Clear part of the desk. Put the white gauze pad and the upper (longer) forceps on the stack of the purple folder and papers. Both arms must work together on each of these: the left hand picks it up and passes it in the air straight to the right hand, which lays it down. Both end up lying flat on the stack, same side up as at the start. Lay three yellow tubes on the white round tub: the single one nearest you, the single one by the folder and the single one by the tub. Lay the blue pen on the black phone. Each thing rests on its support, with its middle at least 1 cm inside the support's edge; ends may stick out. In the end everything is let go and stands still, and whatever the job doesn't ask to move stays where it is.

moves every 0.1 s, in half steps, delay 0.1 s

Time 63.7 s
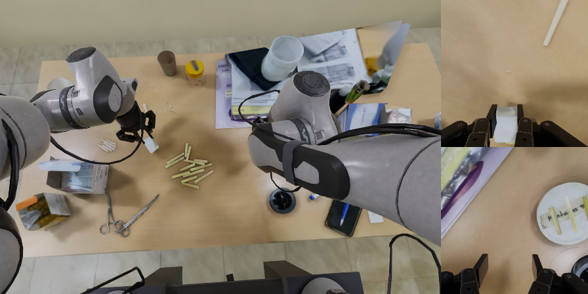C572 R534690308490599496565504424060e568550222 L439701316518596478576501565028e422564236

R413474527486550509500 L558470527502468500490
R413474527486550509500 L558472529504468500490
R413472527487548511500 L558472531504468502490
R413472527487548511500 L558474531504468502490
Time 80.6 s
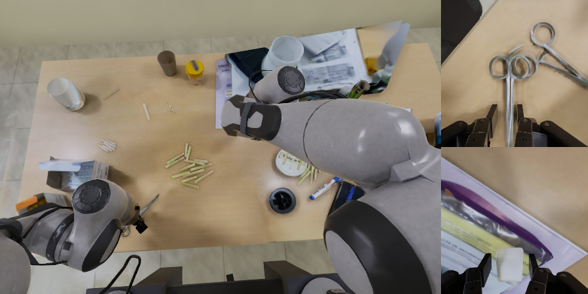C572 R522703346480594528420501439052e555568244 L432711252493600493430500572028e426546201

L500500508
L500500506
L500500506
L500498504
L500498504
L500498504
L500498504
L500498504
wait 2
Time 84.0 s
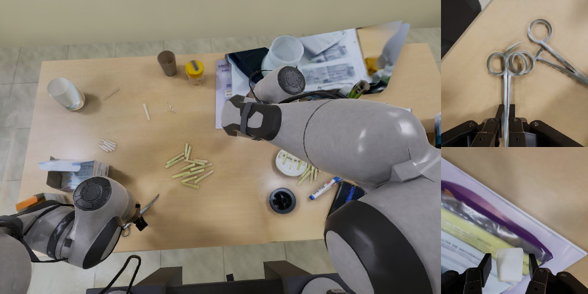C572 R522702346479594529420501439052e555567243 L432710254493599493430500571009e426546200

R487440451498490500484 L510456507
R482442423498482500487 L523450521502514498491
R479448405498478500500 L532450530504526498491
R478458399498476500500 L536456534504532498491
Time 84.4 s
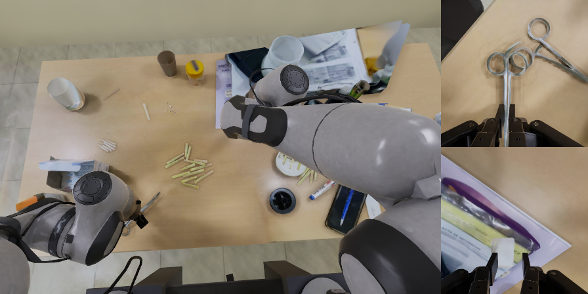C572 R519695340477593529424502434036e557562237 L434706256493599493432500573009e427545197

R478462397498476502500 L544464542504536496491
R480464397498476502500 L551470545504538494491
R483464403498478502500 L553474549504540494491
R485462405500478500500 L555476551502540494491
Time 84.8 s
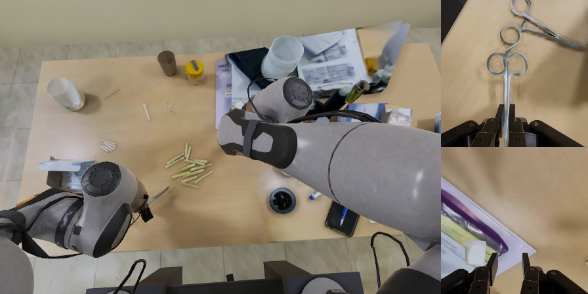C572 R515690326473593525433501426036e559555229 L441702263493600496446499584009e428545195

R483462405500478502500 L557478553502542494491
R483462407500478502500 L555482553500540494491
R483460405500476502500 L557486555500540494491
R483460405498476502500 L557486555500540494491
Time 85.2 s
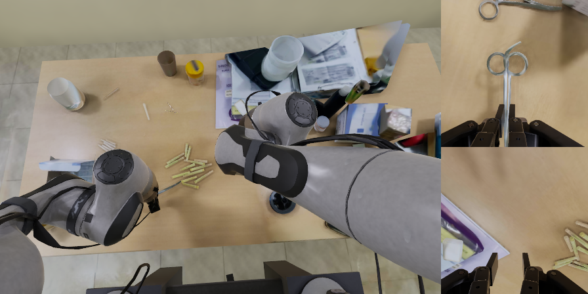C572 R511686313470593523442502419036e562550219 L449698271495600499462499593009e430545197

R481460407498478502500 L557488555500540494491
R475460407498476502500 L559486559498544492491
R467458408498474502500 L564486563498546492491
R468464422498478502500 L555488555498540494491
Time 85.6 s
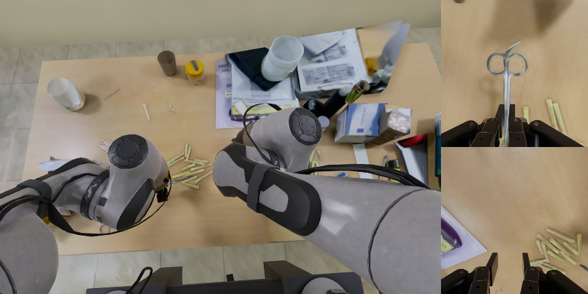C572 R508681300467593519453502412036e564547210 L458695279497600500482499598009e431546201

R449472445498476504500 L557488559498540494491
R434480466498476504500 L561486561498544492491
R435486482498478504500 L553488555498538492491
R436494498498482504500 L551490553498536492491
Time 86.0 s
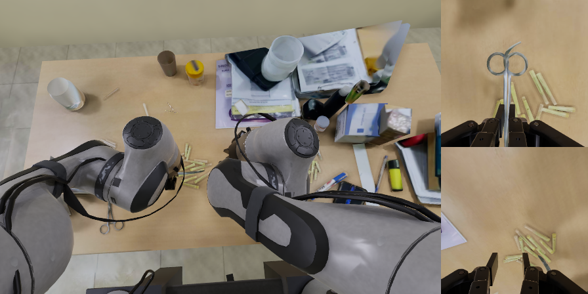C572 R502678292465592516463502407036e565545204 L466692287499600501501499600009e433548205

R441496511496486504500 L545492548498534494491
R443500519496490504500 L541494544498532494491
R447504521494492504500 L534494538498528494491
R453506521494492502500 L526496529498522496491
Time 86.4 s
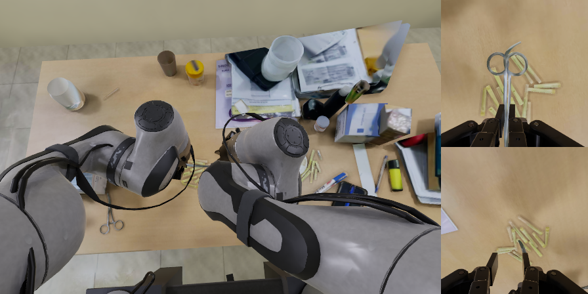C572 R496677292463592515469503405036e564546205 L472691293501600500515500599009e434549210

R463506516494494502500 L521498525498518496491
R471506516496496502500 L517498521498516496491
R477504513 L515498519498514496491
R479504511 L515496519500514496491
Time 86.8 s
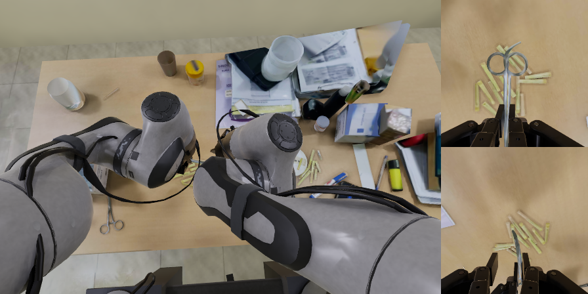C572 R494678293463592514470502405036e563546207 L475690296502600499522500598009e434550212

R481502511 L515496519500514496491
R481502511 L515496519500514496491
R481502511 L511498515498512496491
R481502511 L507500512498508498491
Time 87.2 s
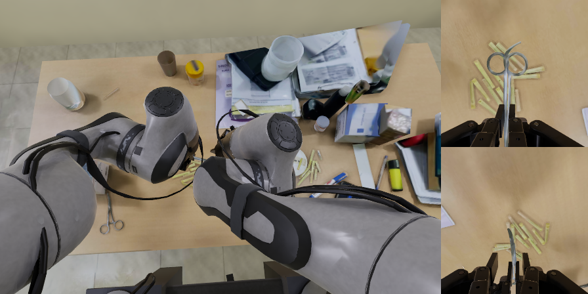C572 R494678293463592514471502404036e563546207 L477689298503600500526500596009e435551213

R481502511 L502502508498506498491
R480502509 L502502506500506498491
R486504507 L500502504
R492504504 L500500504
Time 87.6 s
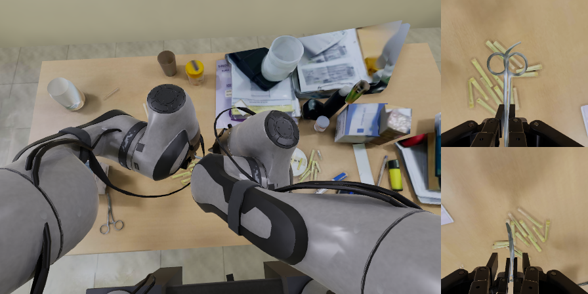C572 R492678294462592513471501404036e563547209 L478689298503600499527500596009e435551214

L498500504
L498500504
L498500504
L498500504
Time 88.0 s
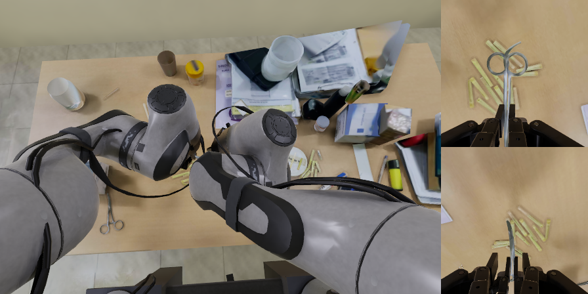C572 R491678294462592512471501404036e562547209 L478689298503600499527500596009e435551214

L498500504
L498500504
L498500504
L496500504
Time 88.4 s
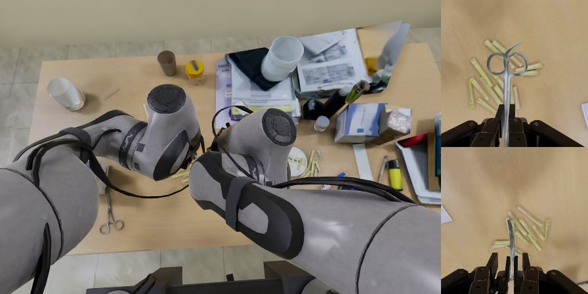C572 R491678294462592512471501404036e562547210 L478689298503600499529500596009e435551214

L496500504
L496502504
L496502504
L496502504
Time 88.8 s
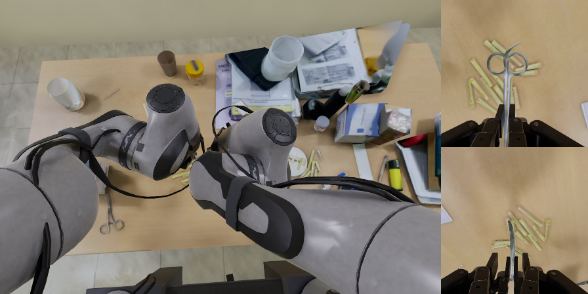C572 R491678294462592512471501404036e562547210 L478689298503600499530500596009e435551214

L496502504
L498502504
L498502504
hold
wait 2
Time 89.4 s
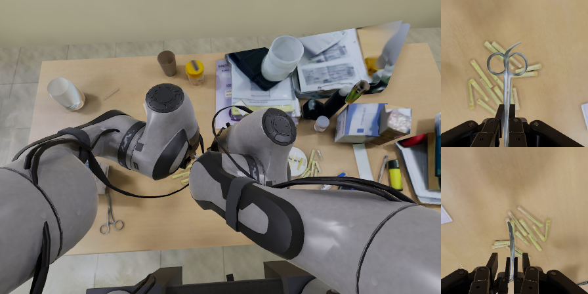C572 R491678294462592512471501404036e562547210 L478689299503600499529500596009e435551214

R496510500
R492522502
R488530503
R484534507
R484534509
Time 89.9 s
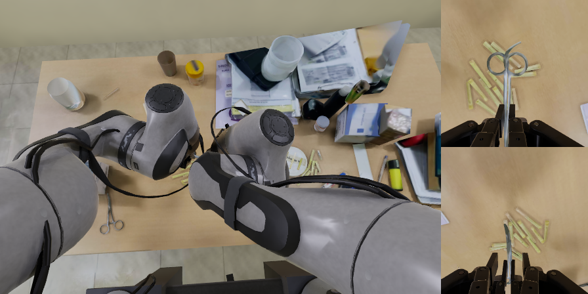C572 R491681293462592510471499404036e561548211 L478690299503600499529500596009e435551214

R485528513
R485524513
R487522513
R487518511
